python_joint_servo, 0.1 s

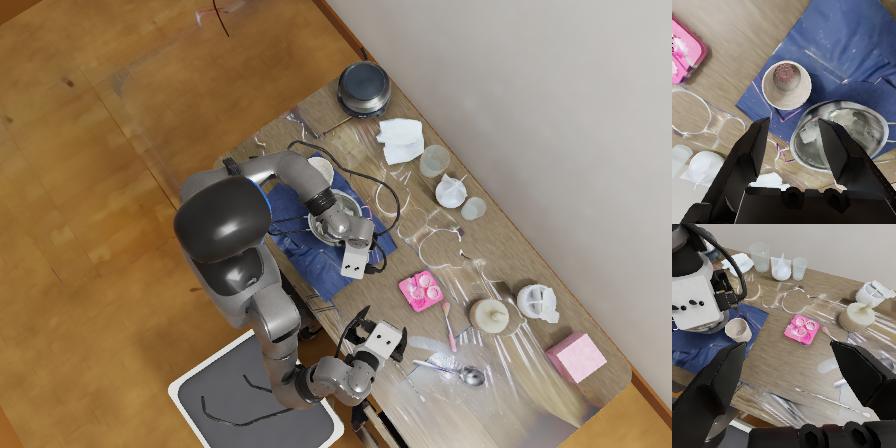R joints 13 -35 -69 -50 13 75 84, 163 -273 205, 75 32 -58, 37 -93 -3, 82. L joints -102 2 -89 17 -9 42 -72, 227 -99 98, 0 0 -100, -66 75 0, 49. Camera 81 -214 1182, 12 17 -98, 80 -60 0
right.servo_j([0.227, -0.613, -1.207, -0.864, 0.234, 1.315, 1.461])
right.gripper.move(0.082)
left.servo_j([-1.779, 0.039, -1.546, 0.292, -0.160, 0.731, -1.252])
left.gripper.move(0.049)

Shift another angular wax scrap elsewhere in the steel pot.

left.servo_j([-1.768, 0.193, -1.566, 0.106, -0.145, 0.627, -1.248])
left.gripper.move(0.050)
